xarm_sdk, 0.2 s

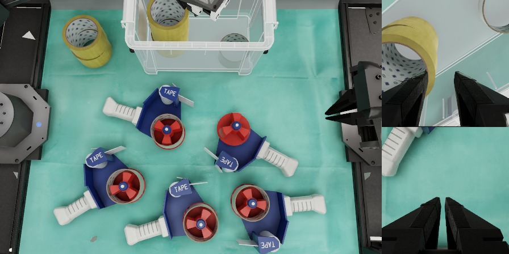R -6 -279 152, -1 50 -87, 100 3 1, 0. L 213 7 191, 14 -10 -98, -59 -81 0, 25. Camera -133 3 687, 19 1 -98, 1 -100 -1
right.set_servo_cartesian([-6.0, -278.6, 151.9, 179.6, -30.0, 91.9])
right.set_gripper_position(0)
left.set_servo_cartesian([213.4, 6.5, 191.0, -179.9, -10.0, -36.0])
left.set_gripper_position(327)

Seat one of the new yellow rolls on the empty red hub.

left.set_servo_cartesian([210.9, 20.1, 191.4, -179.3, -11.5, -35.0])
left.set_gripper_position(341)
